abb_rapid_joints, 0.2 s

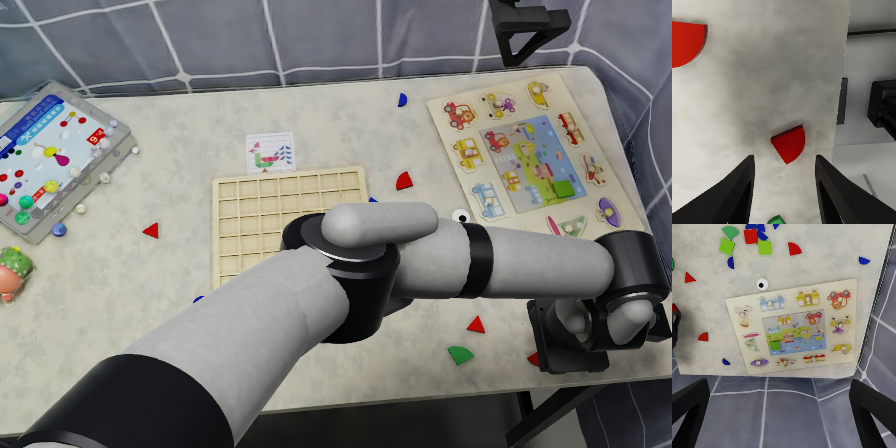R joints -95 44 -76 -89 13 37 -83, 483 -175 334, -1 -1 -100, 100 -3 -1, 89. L joints -49 -34 -97 -61 59 74 1, 230 -234 33, 0 1 -100, -100 8 0, 38. Camera 19 56 837, 46 -6 -89, -13 -99 0
T_ROB_R: MoveAbsJ [-94.5,44.4,-75.8,-88.5,13.0,36.9,-82.6], vmax, fine, tool0;
T_ROB_R: g_MoveTo 89.3;
T_ROB_L: MoveAbsJ [-48.7,-33.9,-96.7,-60.6,58.7,74.3,0.7], vmax, fine, tool0;
T_ROB_L: g_MoveTo 37.6;

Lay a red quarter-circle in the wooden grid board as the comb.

T_ROB_R: MoveAbsJ [-94.4,44.7,-76.2,-89.0,13.0,36.7,-82.2], vmax, fine, tool0;
T_ROB_L: MoveAbsJ [-48.7,-34.0,-96.8,-60.6,58.6,74.3,0.6], vmax, fine, tool0;
